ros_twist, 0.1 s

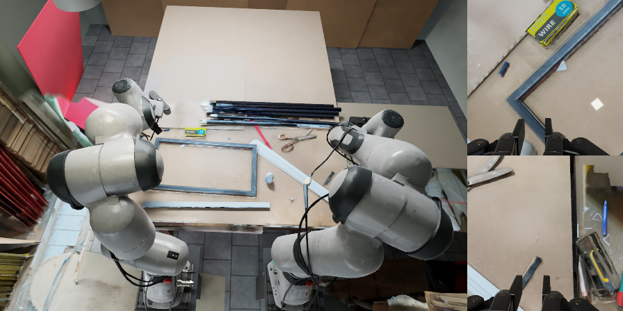R 443 -505 208, 23 -7 -97, -9 -100 5, 25. L 547 347 191, 19 -7 -98, -72 -69 -9, 25. Camera -136 9 1169, 50 -1 -87, 2 -100 3

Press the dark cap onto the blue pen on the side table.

right_twist: {linear: {x: 0.050, y: -0.093, z: -0.088}, angular: {x: -0.05, y: 0.13, z: 0.01}}
right_gripper: {position: 0.025}
left_twist: {linear: {x: 0.100, y: 0.013, z: -0.098}, angular: {x: 0.09, y: 0.13, z: -0.38}}
left_gripper: {position: 0.025}
